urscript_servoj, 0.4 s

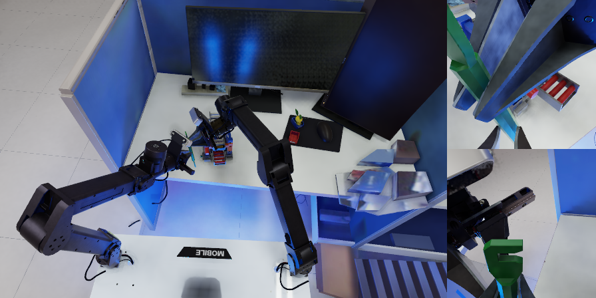R joints 28 139 129 -71 -74 -66, 358 77 184, -42 86 -30, 90 34 -27, 10. L joints -32 78 37 13 4 3, 338 82 150, 70 -52 -49, -59 -81 0, 11. Camera -171 -44 946, 56 0 -83, 4 -100 3
servoj([0.4824, 2.4262, 2.2578, -1.2390, -1.2886, -1.1485]) # right
rq_move(225) # right
servoj([-0.5613, 1.3544, 0.6509, 0.2312, 0.0784, 0.0518]) # left
rq_move(223) # left

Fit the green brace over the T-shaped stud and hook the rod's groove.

servoj([0.4814, 2.4328, 2.2741, -1.2516, -1.2887, -1.1517]) # right
rq_move(255) # right
servoj([-0.5621, 1.3595, 0.6551, 0.2228, 0.0765, 0.0530]) # left
rq_move(255) # left
